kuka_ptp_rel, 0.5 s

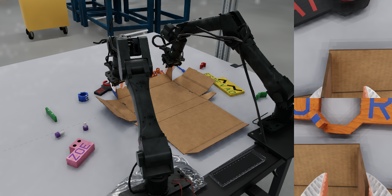R joints 11 142 123 -51 -2 11, 554 -181 55, 33 10 -94, 2 -100 -10, 33. L joints -16 146 131 -55 -1 -20, 542 109 55, 32 -7 -94, 2 -100 8, 33. Camera -404 589 625, 71 -48 -51, -56 -83 0

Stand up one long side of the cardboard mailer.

R: PTP_REL {A1 0.10, A2 0.75, A3 1.52, A4 -1.47, A5 1.62, A6 -0.68}
R: GRIP(20.5)
L: PTP_REL {A1 0.22, A2 0.88, A3 1.76, A4 -1.63, A5 -1.19, A6 0.62}
L: GRIP(17.9)
